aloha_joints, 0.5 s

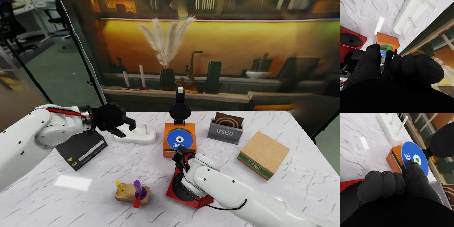R joints -71 -57 34 -111 97 -3 -74, 454 -71 120, 99 14 0, 1 -5 100, 0, tips 12 -142 183, 11 -162 186, 10 -130 121, 20 -128 110, 29 -125 98. L joints 67 -35 -61 -105 45 -30 -18, 460 142 222, -12 -26 -96, 85 -53 4, 24, tips -40 139 182, -37 182 183, -16 137 116, -2 136 108, 9 134 100. Camera 74 -30 702, 71 1 -71, -1 -100 -2
[1.170, -0.617, -1.071, -1.829, 0.790, -0.530, -0.310, 0.24, -0.040, 0.139, 0.182, -0.037, 0.182, 0.183, -0.016, 0.137, 0.116, -0.002, 0.136, 0.108, 0.009, 0.134, 0.100, -1.241, -1.002, 0.596, -1.932, 1.690, -0.050, -1.286, 0.00, 0.012, -0.142, 0.183, 0.011, -0.162, 0.186, 0.010, -0.130, 0.121, 0.020, -0.128, 0.110, 0.029, -0.125, 0.098]

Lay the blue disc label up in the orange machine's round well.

[1.143, -0.595, -1.074, -1.846, 0.743, -0.523, -0.383, 0.26, -0.039, 0.140, 0.182, -0.037, 0.181, 0.183, -0.016, 0.137, 0.116, -0.002, 0.136, 0.108, 0.009, 0.134, 0.100, -1.227, -1.020, 0.530, -1.889, 1.635, -0.107, -1.292, 0.00, 0.012, -0.142, 0.183, 0.011, -0.162, 0.186, 0.010, -0.130, 0.121, 0.020, -0.128, 0.110, 0.029, -0.125, 0.098]
